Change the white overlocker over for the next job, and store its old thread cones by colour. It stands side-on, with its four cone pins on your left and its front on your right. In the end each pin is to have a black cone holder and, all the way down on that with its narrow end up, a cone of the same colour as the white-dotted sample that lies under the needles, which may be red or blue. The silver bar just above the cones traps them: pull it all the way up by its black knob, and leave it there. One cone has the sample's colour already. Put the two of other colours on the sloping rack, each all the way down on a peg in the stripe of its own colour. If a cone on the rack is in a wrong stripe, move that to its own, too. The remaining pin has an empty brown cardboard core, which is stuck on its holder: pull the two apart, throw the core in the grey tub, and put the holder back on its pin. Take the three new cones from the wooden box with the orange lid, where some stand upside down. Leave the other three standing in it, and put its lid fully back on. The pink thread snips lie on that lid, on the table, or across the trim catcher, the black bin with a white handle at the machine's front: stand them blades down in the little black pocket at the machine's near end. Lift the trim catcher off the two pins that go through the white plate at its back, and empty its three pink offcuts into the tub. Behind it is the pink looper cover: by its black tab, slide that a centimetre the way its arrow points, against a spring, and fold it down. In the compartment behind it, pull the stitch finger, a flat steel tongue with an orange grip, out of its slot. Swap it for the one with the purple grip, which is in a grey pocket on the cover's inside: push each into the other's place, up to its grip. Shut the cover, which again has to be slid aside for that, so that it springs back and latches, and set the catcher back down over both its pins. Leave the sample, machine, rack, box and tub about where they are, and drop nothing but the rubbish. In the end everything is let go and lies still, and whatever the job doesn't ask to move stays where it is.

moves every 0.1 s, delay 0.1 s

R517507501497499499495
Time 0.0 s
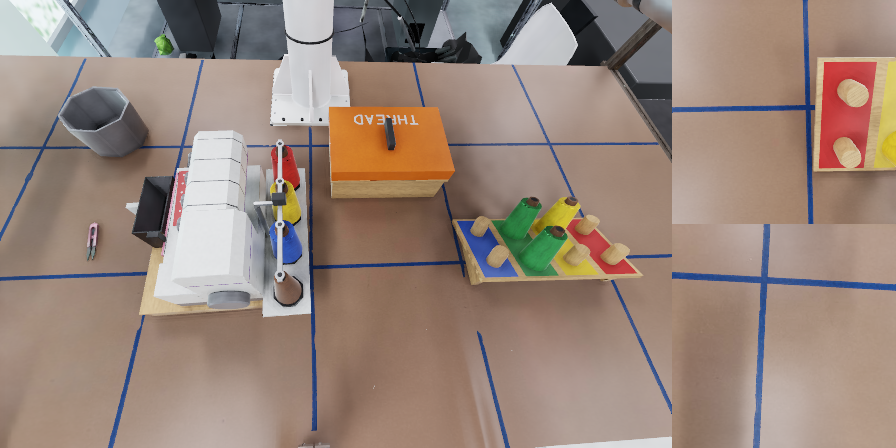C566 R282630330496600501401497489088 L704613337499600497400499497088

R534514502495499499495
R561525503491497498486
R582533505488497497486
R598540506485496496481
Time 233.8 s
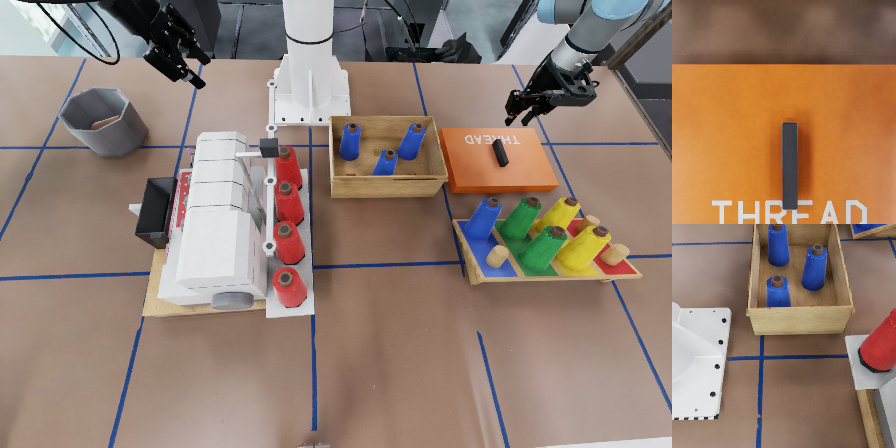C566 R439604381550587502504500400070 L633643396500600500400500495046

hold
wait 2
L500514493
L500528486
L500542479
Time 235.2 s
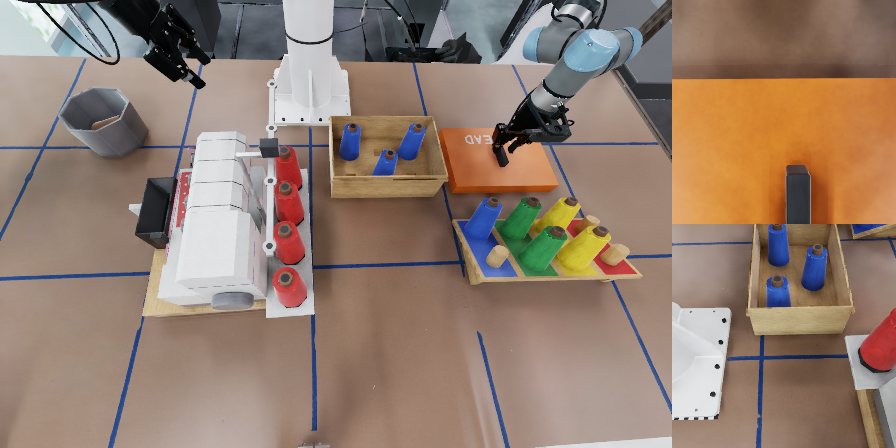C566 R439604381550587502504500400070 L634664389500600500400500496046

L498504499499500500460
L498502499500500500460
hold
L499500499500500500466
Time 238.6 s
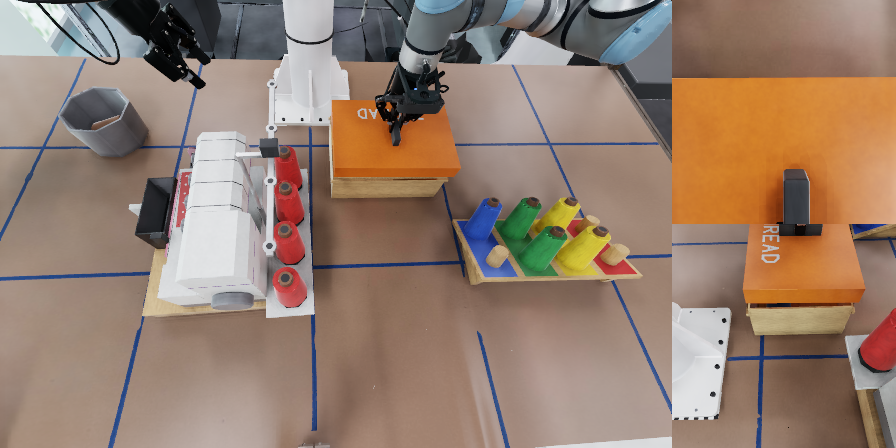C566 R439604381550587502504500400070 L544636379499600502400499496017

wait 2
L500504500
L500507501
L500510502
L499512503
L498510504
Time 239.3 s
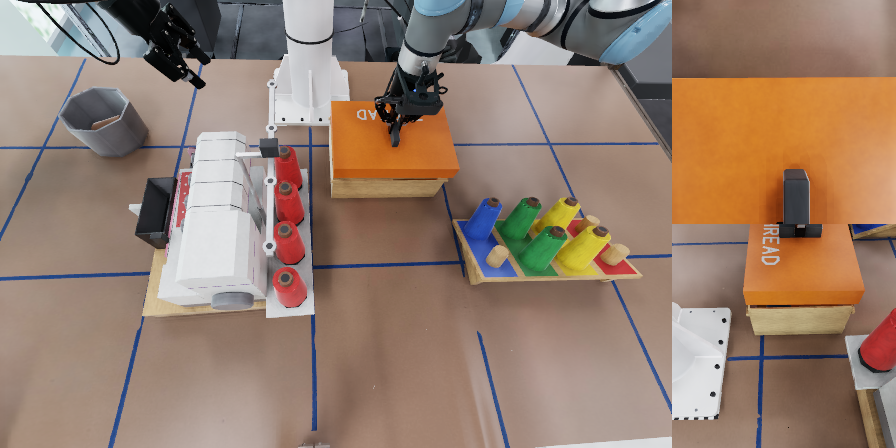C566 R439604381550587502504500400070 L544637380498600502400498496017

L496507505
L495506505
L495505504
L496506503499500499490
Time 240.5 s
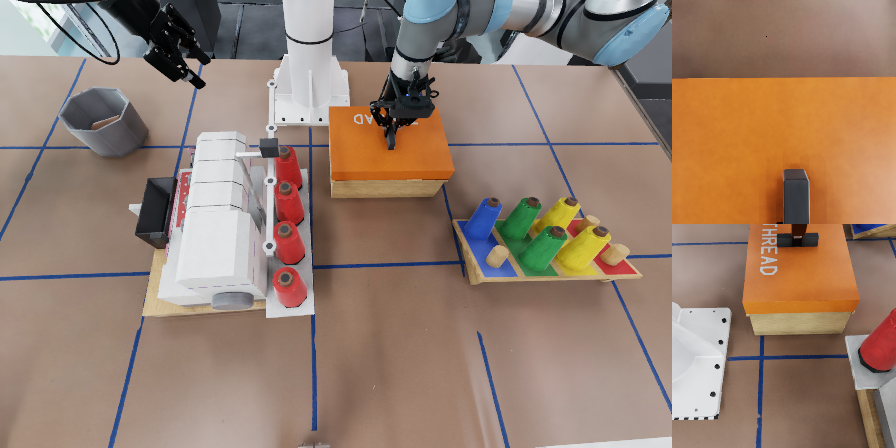C566 R439604381550587502504500400070 L542641381500600500400500496017

L501502501
L501502501
L501502501
L501502501
L501502501
L501502501
L501502501
L501502501
L501502501500500500528
L501502501500500500528
L501502501500500500528
L501502501500500500528
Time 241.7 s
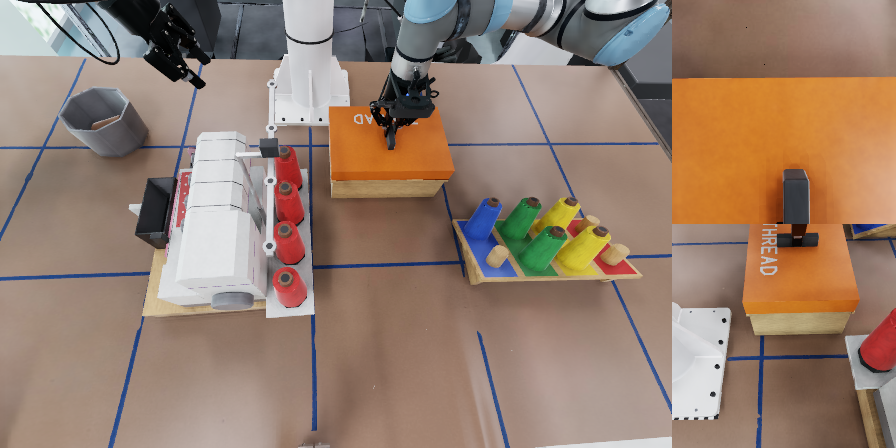C566 R439604381550587502504500400070 L543641381500600500400500496020

L500491500500500500522
L500479500500500500507
L500466500
L500456500
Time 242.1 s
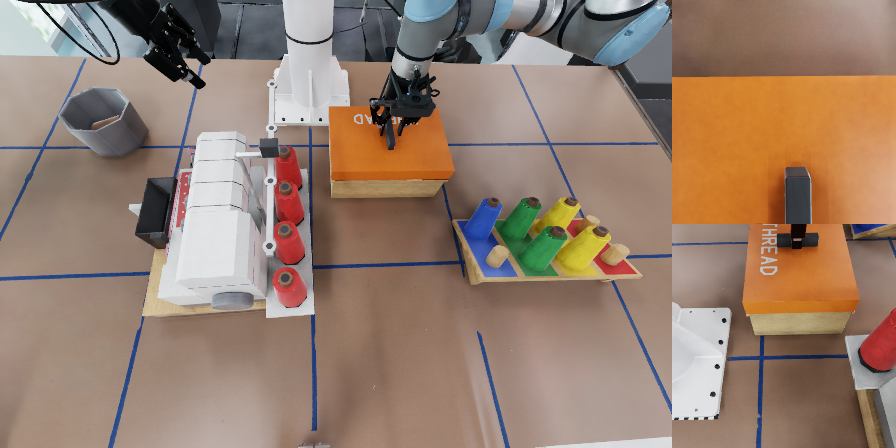C566 R439604381550587502504500400070 L543640381500600500400500496045

L500457500
L500462500
L500473500
L500482500
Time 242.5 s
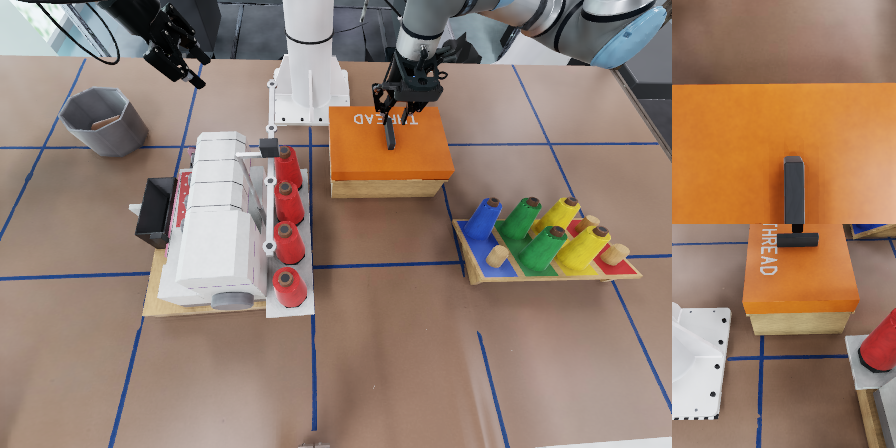C566 R439604381550587502504500400070 L543630381500600500400500496045

L500490500
L500494500
L500497500
L500498500
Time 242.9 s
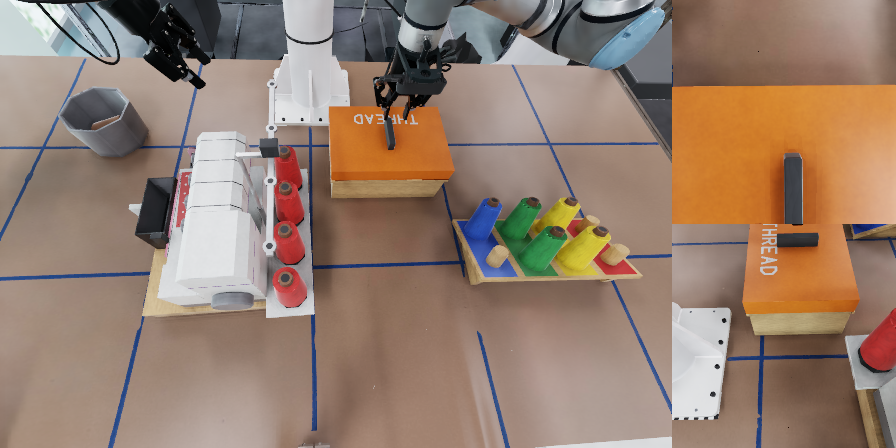C566 R439604381550587502504500400070 L543627381500600500400500496045

hold
hold
hold
hold
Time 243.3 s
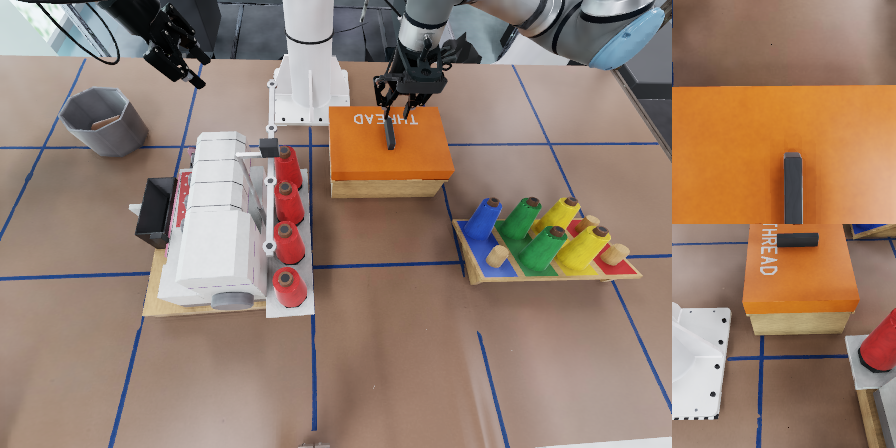C566 R439604381550587502504500400070 L543627381500600500400500496045

hold
hold
hold
hold
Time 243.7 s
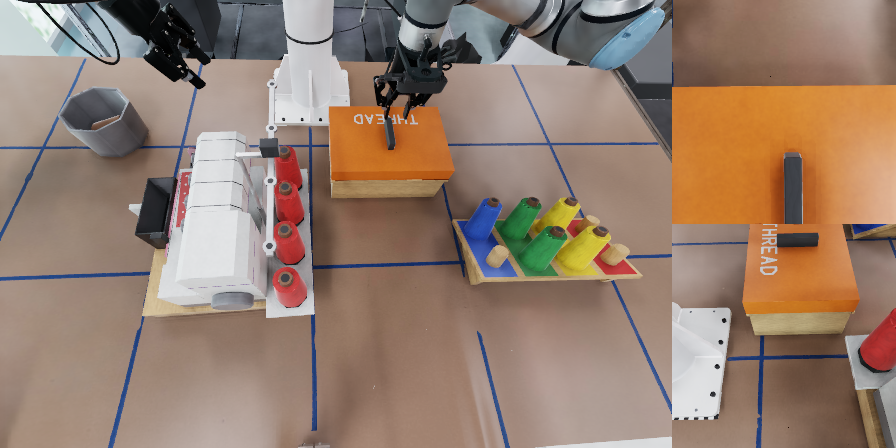C566 R439604381550587502504500400070 L543627381500600500400500496045

hold
hold
hold
hold
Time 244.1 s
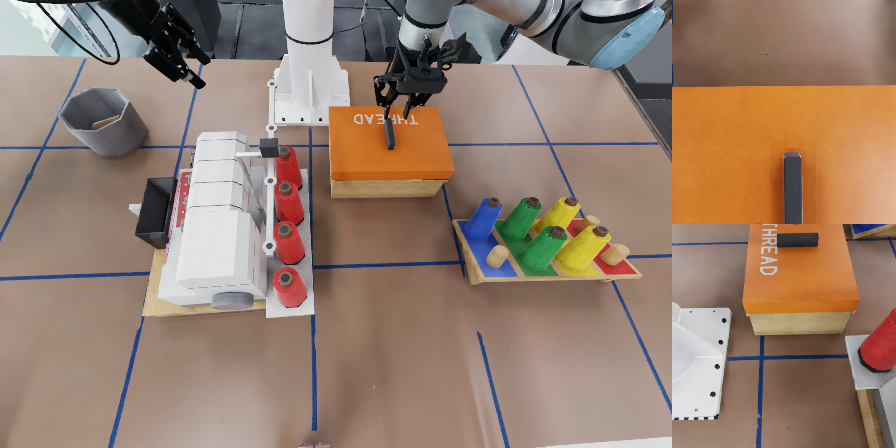C566 R439604381550587502504500400070 L543627381500600500400500496045

hold
hold
hold
hold
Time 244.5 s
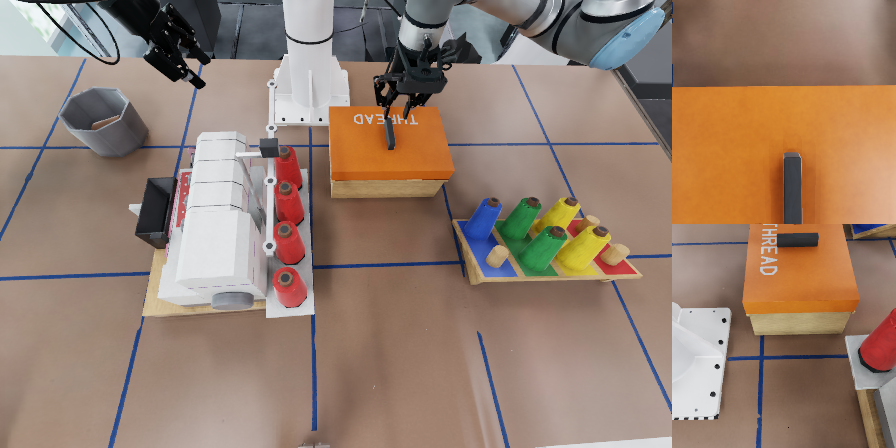C566 R439604381550587502504500400070 L543627381500600500400500496045

done
